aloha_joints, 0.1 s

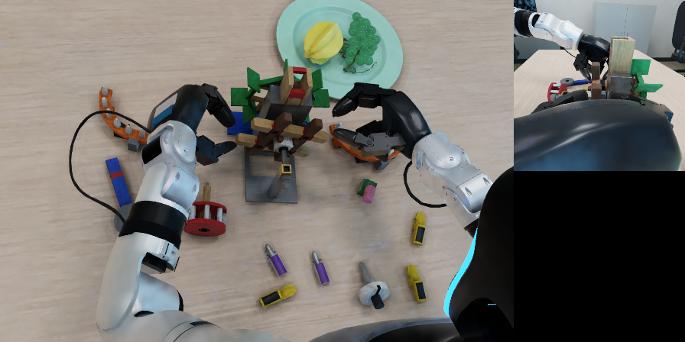R joints -45 -34 25 12 25 16 -4, 353 -41 140, 2 99 -11, 100 -2 4, 24, tips -34 69 133, -34 98 125, -59 42 53. L joints -43 32 -17 17 5 23 -7, 352 110 95, -2 -86 -51, 100 -1 -3, 25, tips 25 67 118, 25 100 120, 54 44 49. Camera 6 210 728, 41 -20 -89, -6 -98 19
[-0.754, 0.553, -0.299, 0.297, 0.086, 0.394, -0.131, 0.26, 0.025, 0.067, 0.118, 0.025, 0.100, 0.120, 0.054, 0.044, 0.049, -0.785, -0.596, 0.444, 0.213, 0.428, 0.285, -0.066, 0.25, -0.034, 0.069, 0.133, -0.034, 0.098, 0.125, -0.059, 0.042, 0.053]

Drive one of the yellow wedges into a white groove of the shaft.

[-0.754, 0.553, -0.299, 0.297, 0.086, 0.394, -0.131, 0.33, 0.025, 0.067, 0.118, 0.025, 0.099, 0.120, 0.054, 0.044, 0.049, -0.781, -0.600, 0.437, 0.214, 0.438, 0.285, -0.062, 0.32, -0.034, 0.069, 0.133, -0.034, 0.098, 0.125, -0.059, 0.042, 0.053]
